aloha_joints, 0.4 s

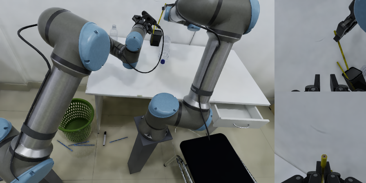R joints -114 -115 -94 -13 130 -20, 695 -572 1022, 80 35 -49, 31 -94 -15, 7. L joints -139 -134 -84 31 109 23, 534 -381 1024, 85 -51 -10, -50 -75 -44, 19. Camera -332 0 1478, 58 -29 -76, -28 -95 15
[-2.424, -2.336, -1.466, 0.536, 1.908, 0.409, 0.22, -1.993, -2.012, -1.638, -0.228, 2.269, -0.348, 0.08]

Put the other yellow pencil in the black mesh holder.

[-2.424, -2.336, -1.466, 0.536, 1.908, 0.409, 0.21, -1.992, -2.080, -1.536, -0.327, 2.162, -0.448, 0.00]
